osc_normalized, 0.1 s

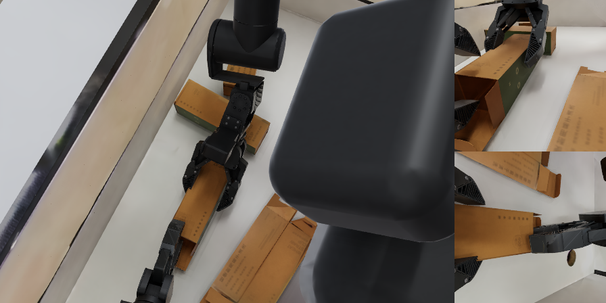R 238 27 44, 0 74 -67, 100 1 0, 66. L 249 113 59, 17 -83 -53, -11 52 -85, 60. Camera 133 120 901, 11 -24 -97, -90 -44 0

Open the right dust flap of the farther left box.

[0.000, 0.000, 0.000, 0.000, 0.000, 0.000, -0.03, 0.020, 0.010, -0.001, 0.000, 0.000, 0.000, -0.11]
